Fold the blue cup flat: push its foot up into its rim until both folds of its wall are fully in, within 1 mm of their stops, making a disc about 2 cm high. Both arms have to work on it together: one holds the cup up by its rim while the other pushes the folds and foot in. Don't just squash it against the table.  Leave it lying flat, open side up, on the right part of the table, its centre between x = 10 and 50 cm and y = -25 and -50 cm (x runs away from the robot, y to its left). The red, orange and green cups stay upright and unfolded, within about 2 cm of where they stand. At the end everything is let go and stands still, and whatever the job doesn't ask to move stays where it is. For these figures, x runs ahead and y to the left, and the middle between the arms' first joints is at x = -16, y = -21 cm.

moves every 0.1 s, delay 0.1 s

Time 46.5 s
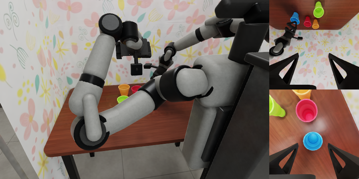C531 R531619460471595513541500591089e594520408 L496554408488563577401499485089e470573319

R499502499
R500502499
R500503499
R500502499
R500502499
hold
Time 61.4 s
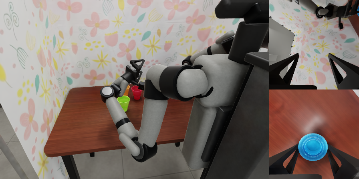C531 R568643482473595516561504579078e609541415 L511576439567473569491590543088e507617340

R500506503503500499490
R500505503503500499490
R499503502
R498501503
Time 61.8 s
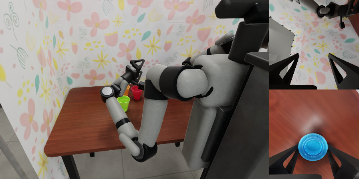C531 R569646482475595519561501579078e608542415 L511576439567473569491590543088e507617340

R497500503
R498500503
R499499503
R499499503
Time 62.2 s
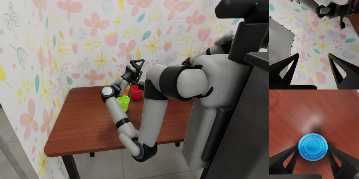C531 R569646482475595519561501579078e608543415 L511576439567473569491590543088e507617340

R499499502
hold
hold
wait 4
R500500500500500500514
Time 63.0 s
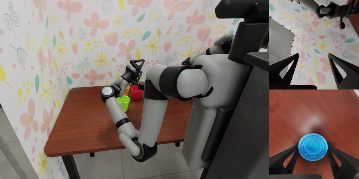C531 R569646483475595519561500579078e608543415 L511576439567473569491590543088e507617340

R500501500500500500513
R500500500500500500512
hold
hold
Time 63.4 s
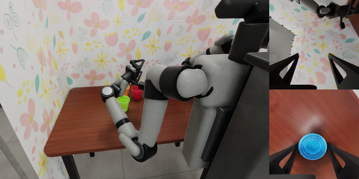C531 R569646483475595520561500579089e608542415 L511576439567473569491590543088e507617340

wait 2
R500492499
R500482499
R500469501
R504461502
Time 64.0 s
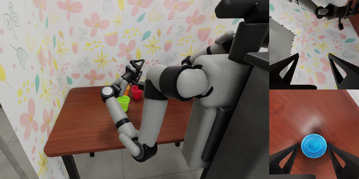C531 R567640483474595520560500580089e609538414 L511576439567473569491590543088e507617340

R505462502
R503465501
R502481500
R501493499
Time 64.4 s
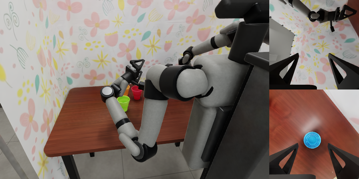C531 R569627484476595522561497580089e611530413 L511576439567473569491590543088e507617340

R500500497
R500501497
R500501497
R500501497
R500501498
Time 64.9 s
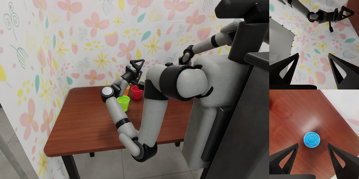C531 R569627484476595521561498579089e611530412 L511576439567473569491590543088e507617340

hold
hold
hold
hold
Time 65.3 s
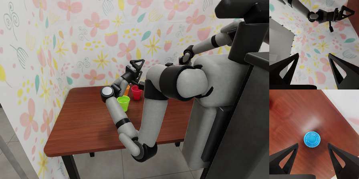C531 R569627484475595521561499579089e611530412 L511576439567473569491590543088e507617340

hold
hold
hold
hold
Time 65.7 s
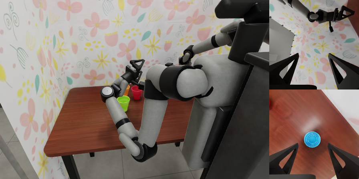C531 R569627484475595521561499579089e611530412 L511576439567473569491590543088e507617340

hold
hold
hold
hold
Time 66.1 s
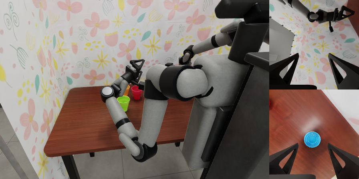C531 R569627484475595520561499579089e611530412 L511576439567473569491590543088e507617340

done
